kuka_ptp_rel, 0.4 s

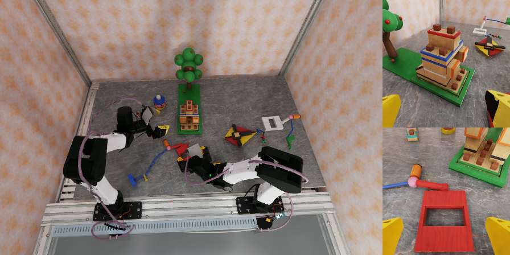R joints 67 89 28 23 34 23, 223 -13 60, 77 38 -51, 45 -89 0, 92. L joints -6 97 41 31 51 19, 374 112 130, 44 -86 -26, -89 -46 2, 92. Camera -175 4 956, 52 -3 -85, -5 -100 0

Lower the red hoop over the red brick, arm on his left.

R: PTP_REL {A1 -0.76, A2 3.92, A3 -0.15, A4 4.86, A5 -0.46, A6 -0.82}
R: GRIP(92.7)
L: PTP_REL {A1 -0.12, A2 -0.24, A3 0.03, A4 -0.56, A5 -0.38, A6 0.24}
L: GRIP(92.8)
